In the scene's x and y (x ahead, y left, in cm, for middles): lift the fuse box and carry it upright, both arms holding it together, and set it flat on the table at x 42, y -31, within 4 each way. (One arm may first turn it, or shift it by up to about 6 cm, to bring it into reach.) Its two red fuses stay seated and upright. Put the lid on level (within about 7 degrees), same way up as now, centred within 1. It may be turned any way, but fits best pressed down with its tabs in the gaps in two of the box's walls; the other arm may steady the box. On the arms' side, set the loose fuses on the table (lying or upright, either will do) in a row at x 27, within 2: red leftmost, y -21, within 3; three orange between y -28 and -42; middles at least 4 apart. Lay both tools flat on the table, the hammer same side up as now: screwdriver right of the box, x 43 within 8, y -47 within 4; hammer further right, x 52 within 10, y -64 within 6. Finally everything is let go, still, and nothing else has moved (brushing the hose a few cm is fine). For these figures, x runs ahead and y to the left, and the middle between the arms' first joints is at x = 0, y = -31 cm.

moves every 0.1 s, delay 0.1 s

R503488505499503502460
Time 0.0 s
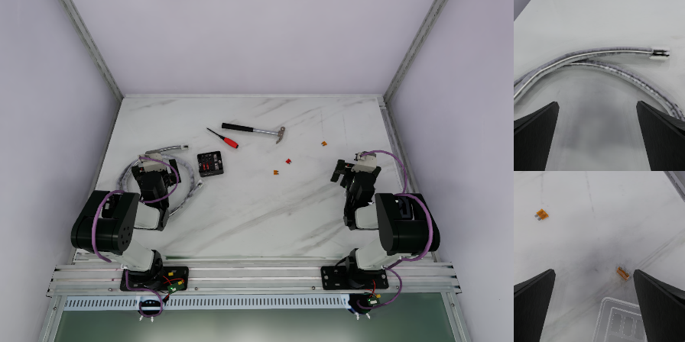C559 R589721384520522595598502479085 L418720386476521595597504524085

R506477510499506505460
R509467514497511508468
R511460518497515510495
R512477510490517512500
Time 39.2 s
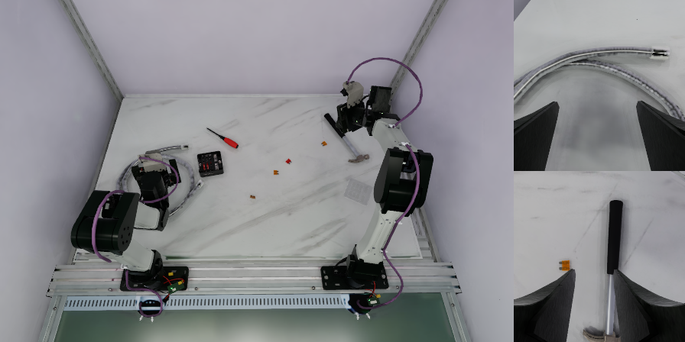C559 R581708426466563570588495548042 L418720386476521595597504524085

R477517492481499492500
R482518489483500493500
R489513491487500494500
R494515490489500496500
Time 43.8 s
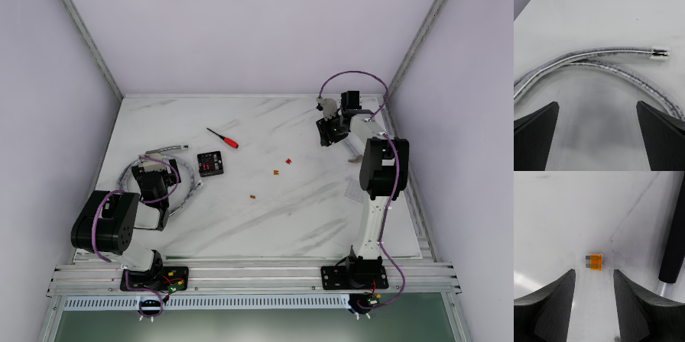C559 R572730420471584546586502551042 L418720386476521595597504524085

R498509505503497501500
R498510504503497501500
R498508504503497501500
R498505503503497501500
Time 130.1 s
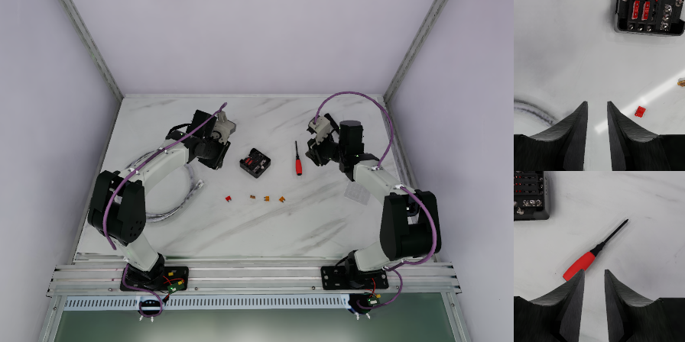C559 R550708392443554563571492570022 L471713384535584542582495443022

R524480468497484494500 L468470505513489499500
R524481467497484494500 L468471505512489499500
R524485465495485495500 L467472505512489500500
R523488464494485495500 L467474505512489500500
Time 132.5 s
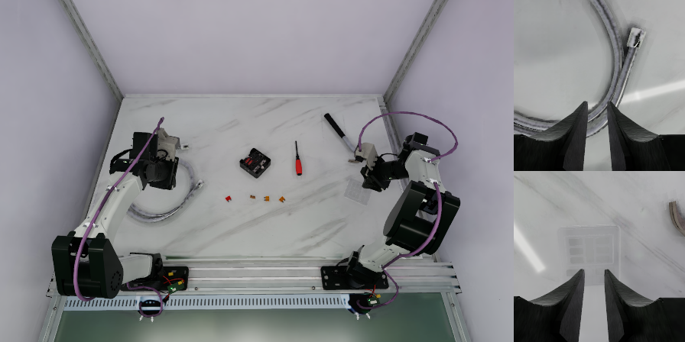C559 R594717366451581532550497586022 L435711364517586548597495475022

R484498491497497506500 L495490519508500502500
R484498491498497506500 L495487519509500502500
R484497492498497506500 L495486519510500502500
R484497492498497506500 L495485519510500502500
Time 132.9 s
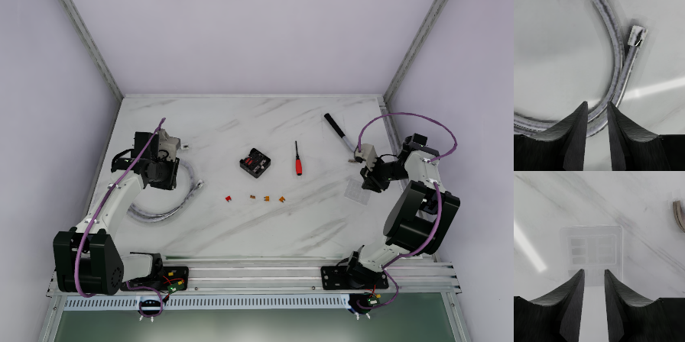C559 R594717366451581531550498586022 L435712364517587546597495475022

R485497492498497506500 L495485519510500502500
R485497492498497506500 L495485519510500502500
R484497492498497506500 L495485519510500502500
R484497492498497506500 L495485519510500502500
R485497492498497506500 L496485519510500502500
R484497492498497506500 L496486518509500501500
R484497492498497506500 L497487516508500501500
R484496492498497506500 L498488514507500501500
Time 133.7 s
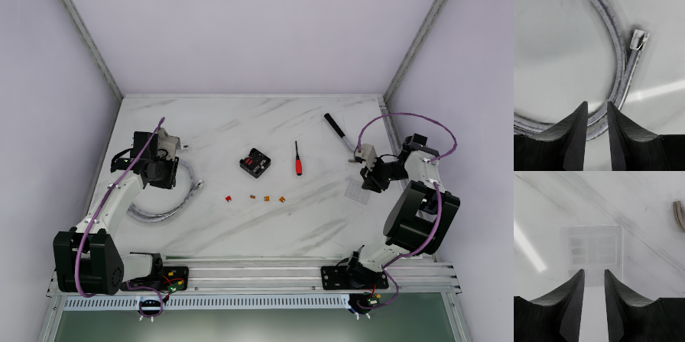C559 R594717366451581531550498586022 L435712366517586548596496474022

R484497492498497506500 L499488513507500501500
R484497492498497506500 L499488513507500501500
R484496492498497506500 L499488513507500501500
R485497492498497506500 L499488512506500501500
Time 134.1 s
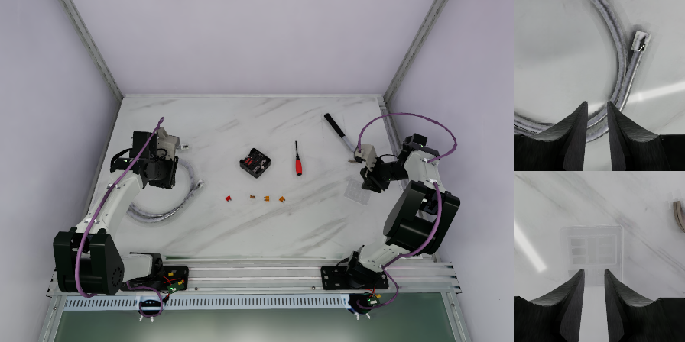C559 R594717366451581531550498586022 L434712366516586549596496474022

R485497492498497506500 L499488512506500501500
R484497492498497506500 L499488512506500501500
R484497492498497506500 L499488512506500501500
R484497492498497506500 L499488512506499501500
R484497492498497506500 L499488512506499500500
R484496492498497506500 L499489511506499500500
R485496492498497506500 L499489511505499500500
R485496492498498506500 L500489510505499500500
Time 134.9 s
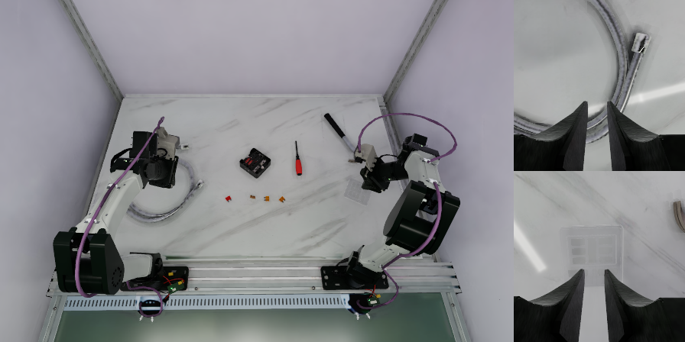C559 R594717366451581531550497587022 L434711366516585550596497474022

R485496492498498506500 L499489510505499500500
R485496492497498506500 L499490510505499500500
R486502493498497506540 L499490510505499500500
R487507493498497506540 L499490510505499500500
R487512494498497506540 L499490509505499500500
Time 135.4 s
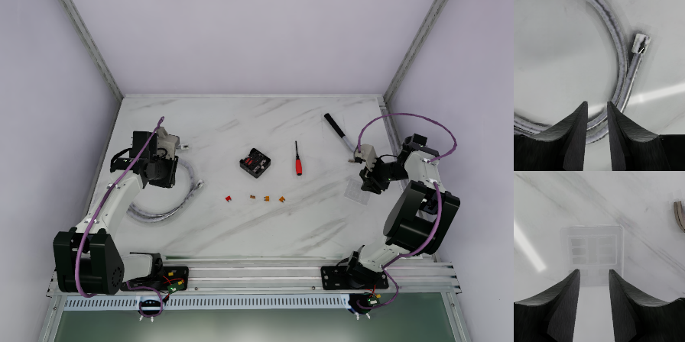C559 R594718365451581530550498587046 L434711367517585550596497474022

R488514496498496505523 L499490509505499500500
R489514499500497505518 L499490509504499500500
R490513500500497504508 L499491508504499501500
R490509499501497504500 L499491507504499501500
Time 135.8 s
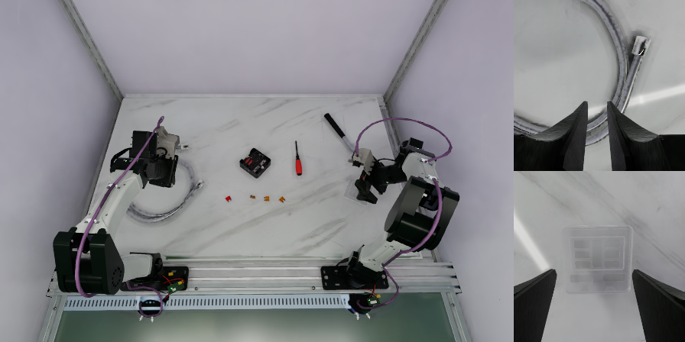C559 R593723365449582528549500587082 L434711367517585551596497474022

R490507499501497504500 L499493506503499501500
R490505499501498504500 L499493505503499500500
R489506498500498504500 L499493506503499500500
R489505498500498505500 L499493505503499501500
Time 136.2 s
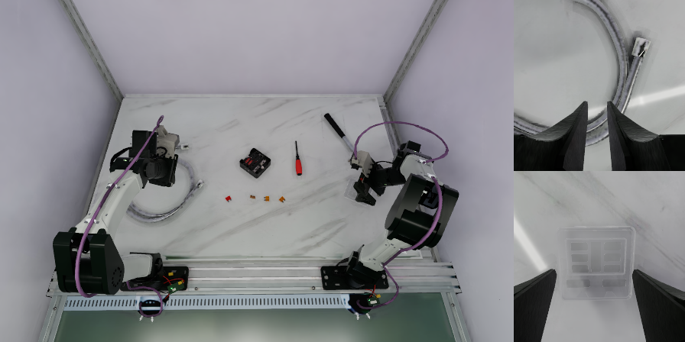C559 R593727365449581528548500588082 L434711368517584551596497474022

R489505498500498505500 L500493505503499501500
R489505498500498505500 L499493505503499501500
R489505497500498505500 L499493505503499500500
R489503497500498505500 L499493506503499500500
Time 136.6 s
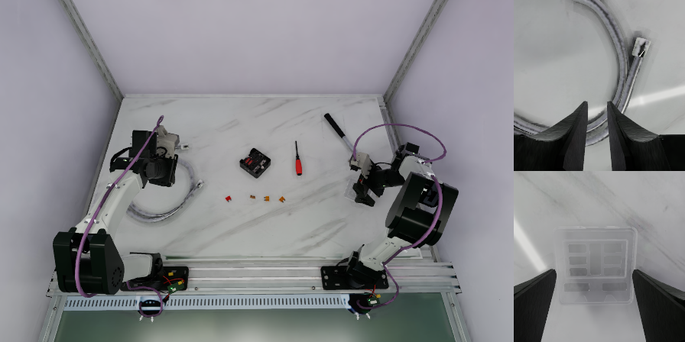C559 R594729365449581528548499588082 L434711368516584551596497474022

R488501496499498505500 L500493505503500500500
R488498497499498505500 L500493505503500500500
R488497497499498505500 L500493505503500500500
R488497496499499505500 L500493505503499500500
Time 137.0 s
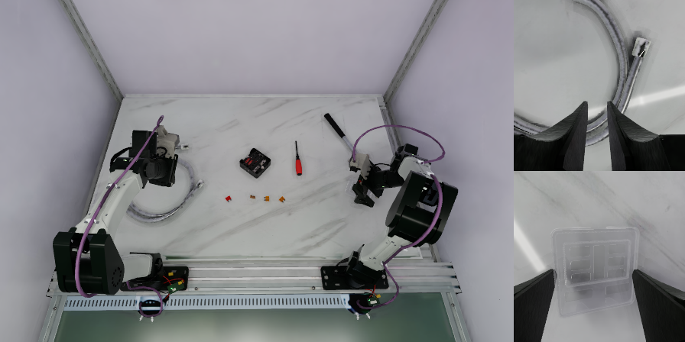C559 R594730365449581528548499588082 L434710368516584551596497474022

R488497496499498505500 L500493505503499500500
R488497496499498505500 L500493505503500500500
R488497496499498505500 L499493505503499500500
R488497496499499505500 L500494505
R488497496499499505500 L500494505
R489497496499499505500 L500494505
R489497496499499505500 L500494505
R489497496499499505500 L500494504
R489497496499499505500 L499494504
R489497496499499505500 L499495503
R489497496499499505500 L500495503
R490497496499499504500 L500495503
R492497497499499503500 L500495503
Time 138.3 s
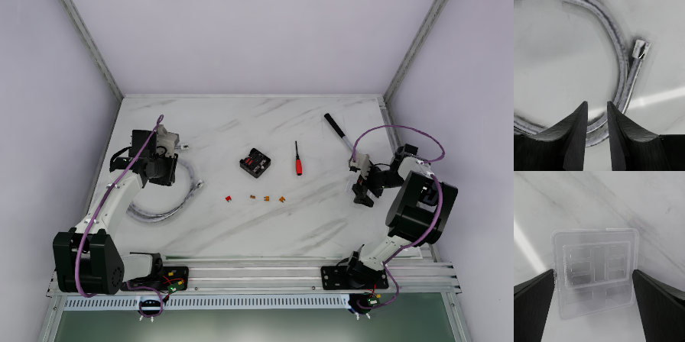C559 R593730365448581529548500588082 L434710368516584552596497474022

R494497497 L499495503
R495498498 L500496503
R496498498 L500496503
R496498498 L500496503
R496498498 L499496503
R496498498 L499496503
R496498498 L500496502
R496498498 L500496502
R496498498 L499496502
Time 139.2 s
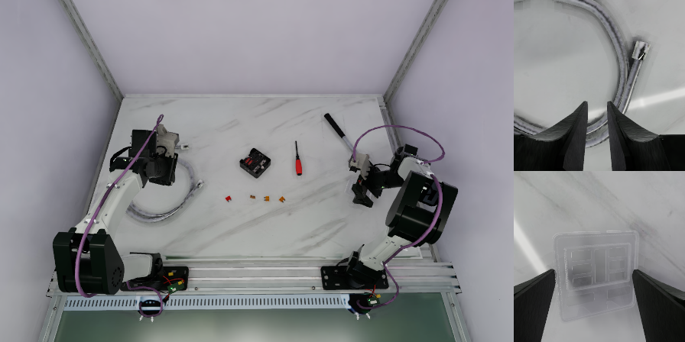C559 R592730365447580528548501588082 L434710369516584552596498474022

R497498499 L499496502
R499498500 L499497502
L499497501
L500497501
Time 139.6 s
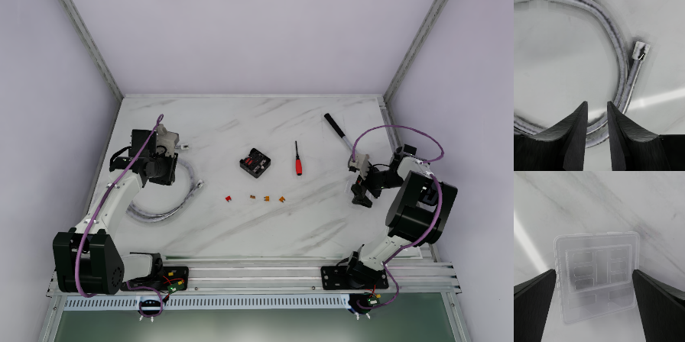C559 R591730364446580527547502588082 L434710369516584552596498474022

L500497501
R501499502 L499497501
R502500504502500500500 L499497501
R503502506 L499497501
R504503508503500499500 L499497501
R505504509504500498500 L499497501
R507505511504500498500 L500497501
R507505511504500498500 L499498501
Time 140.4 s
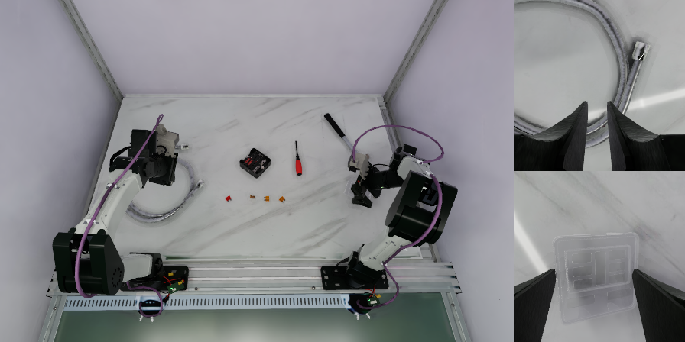C559 R591730365446579528547501588082 L434709369516583553596498474022

R506505510504500498500
R504504506502500499500
R503503503
R501503500500500500500
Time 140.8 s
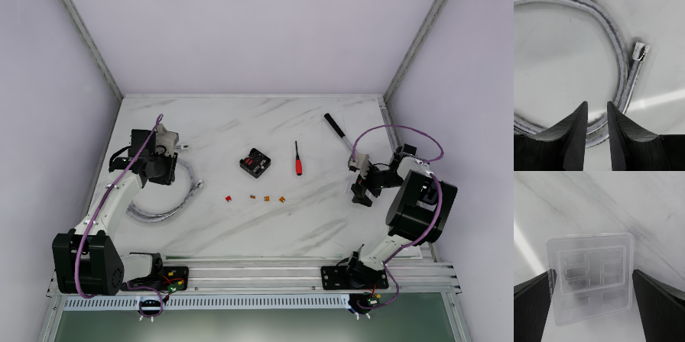C559 R592731366446579529547500588082 L434709369516583553596498474022

R500503499499500500500
R501503499
R501503499
R501503500
R501502500
R501503500
R501503500
R501503500
R501502500
R501503500
R501503500
R501503500
R501502500
R501503499
R501503499
R501502500
R501502499
R501502499
R501502500
R501502500
R501502500
R501502500
R501502500
R501502500
R501502500
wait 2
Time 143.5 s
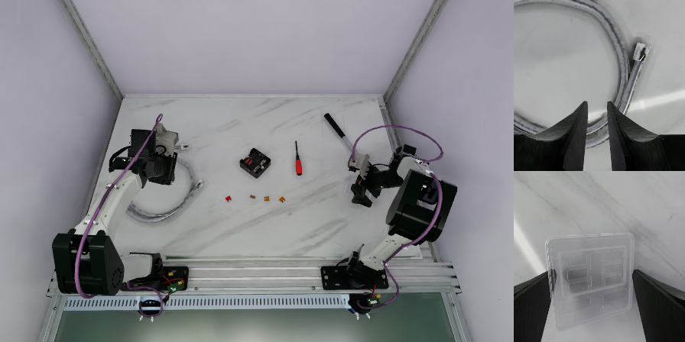C559 R592731366446579528547501588082 L434709369516583553597498474022

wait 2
R500500499
R500500497499500501500
R499500496
R498500495498500501500
R498500496
R499500496
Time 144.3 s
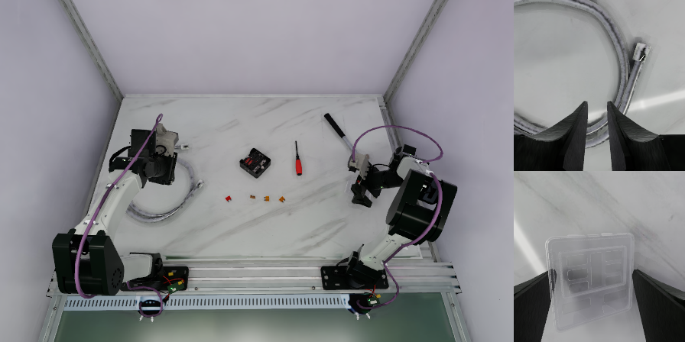C559 R592731366446579528547501588082 L434709369516583553597498474022

R499500497
R499500497
R499500497
R499500497
R499500497
R500500497
R500500498
hold
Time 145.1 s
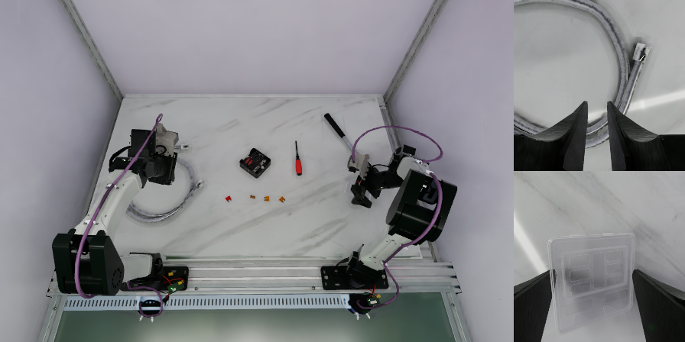C559 R591731365446579527547502588082 L434709369516583553597498474022

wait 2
R501499501
R501499502
R502499503501500499500
R503499505
R505499507503501498500
R506499510505501498500
R506499510505501498500
R505499509504500498500
R503499506503500499500
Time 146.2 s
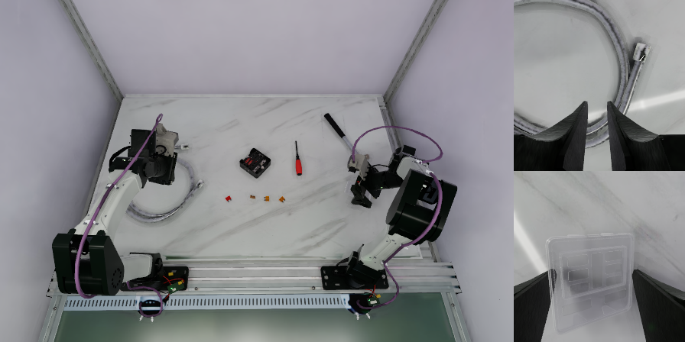C559 R591731365446579527547502588082 L434709369516583554597498474022

R501499503501500499500
R501499502
R499499500500500500500
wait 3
R501499501
hold
hold
R501499502
R502500503
R502500504502500499500
R503500505
R502501504
R502501504
R502500504
R502500504
R502501504
R502500504
R502500504
R502500504
R502500504
R502501504
R502501504
R502500504
R501501503
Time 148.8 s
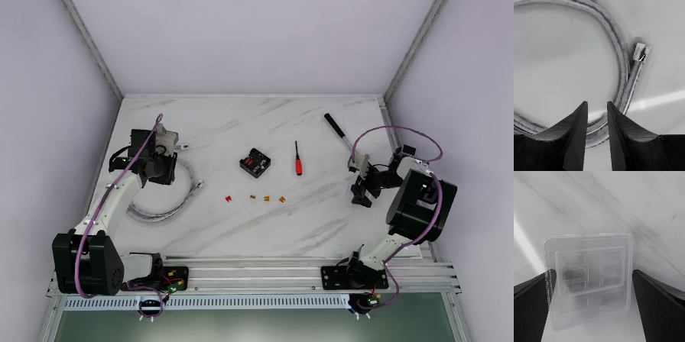C559 R591731365446579528547501588082 L434709369516583554597498474022

R501501503
R501501503
R501500502
R501501502
R501501502
R501500502
R501501502
R501500502
R501501502
R501501502
R501500502
R501501502
R502501503
R503501505502500499500
R503502506
R503503507
R503504505
R503504504
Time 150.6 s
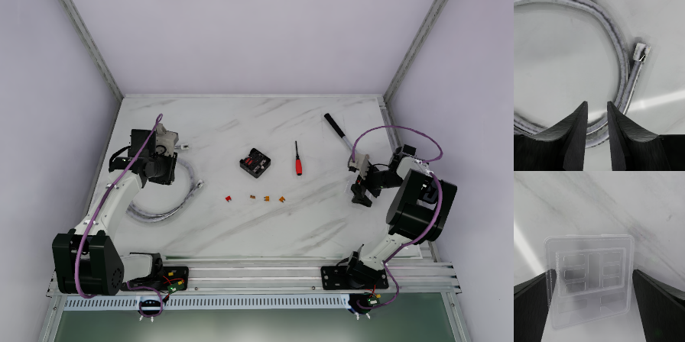C559 R592732366446579529547500588082 L434709369516583554597498474022

R502503503500500500500
R500502501
R499502499499500501500
R498501497498500501500
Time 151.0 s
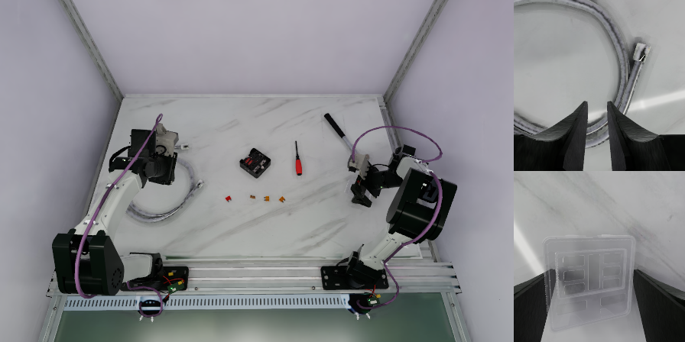C559 R592732366446579528547500588082 L434709369516583554597498474022

R498501497
R498501497
R499501497
R499501497
R499501497
R498501498
R499501498
R499501498
R499501497
R499501497
R499501498
R499501497
R498501498
R499501498
R498501498
R499501497
R499501497
R499501497
R499501497
R498501497
R499501497
R498501498
R499501497
R499501498
R499501497
R498501498498500501484
R499501498498500501484
R499501497498500501485
R499501498498500501485
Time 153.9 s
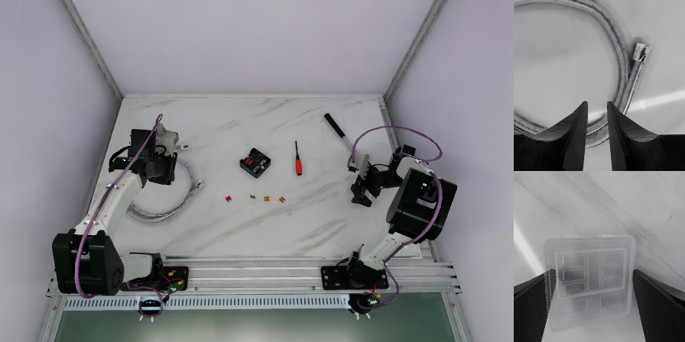C559 R592732366446579528547500588081 L434709369516583554597498474022

R499501498498500501486
R501495503501500499490
R504489508504500498490
R506470512506500497490
R508452515508500496490
R506433513509501496490
R502422507508502497490
R485425502505503499490
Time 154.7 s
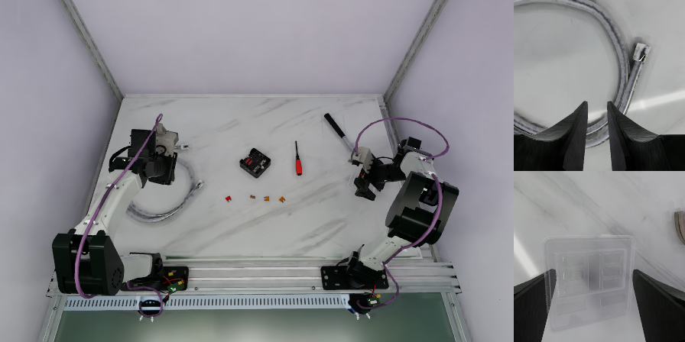C559 R594722370449579533547493588081 L434709369516583554597498474022

R468431500502504502490
R455455502499505504490
R449474504497505505490
R452489506497507504490
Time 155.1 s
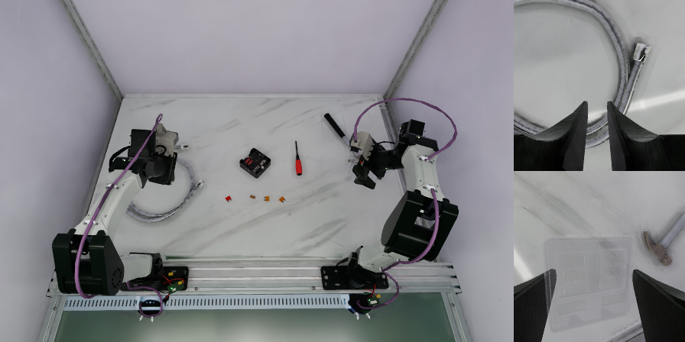C559 R585705372448577536546489588081 L434709369516583554597498474022

R469495508498508502490
R472496512500509501490
R472492517503509500490
R465491521505508500490
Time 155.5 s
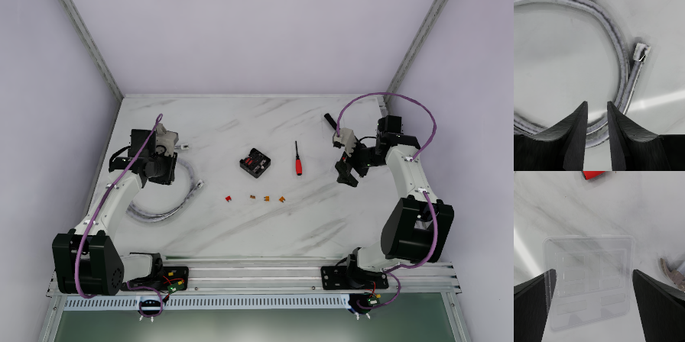C559 R572704372446577533548497587081 L434709369516583554597498474022

R471491518505507499490
R473489522506508500490
R474489526506509500490
R467489529506509500490
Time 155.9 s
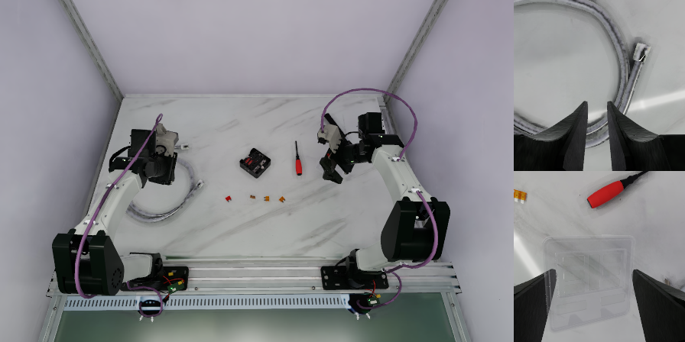C559 R561704375446577534550497586081 L434709369516583554597498474022

R461492531505508500490
R461495533505509500490
R463495536505509500490
R461491537507510500490
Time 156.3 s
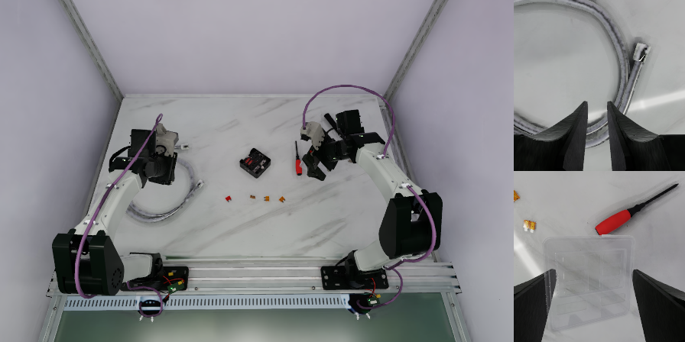C559 R549706378446577533551499586081 L434709369516583554597498474022

R459487537508510501490
R460485536509510501490
R459484536509509502490
R458484537509509502490
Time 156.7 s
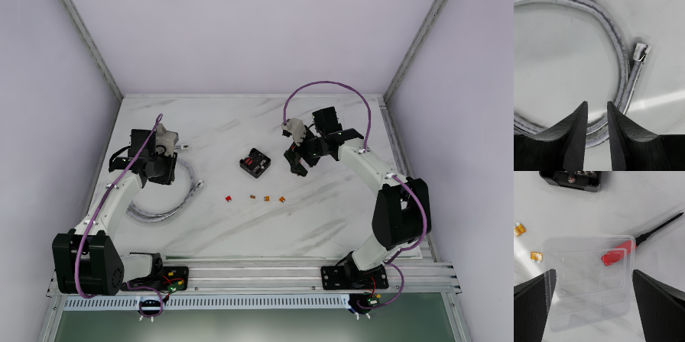C559 R536708383448578535554499584081 L434709369516583554597498474022

R458484536509509502490
R456484535509509502490
R455483534509509502490
R459482533509509503490
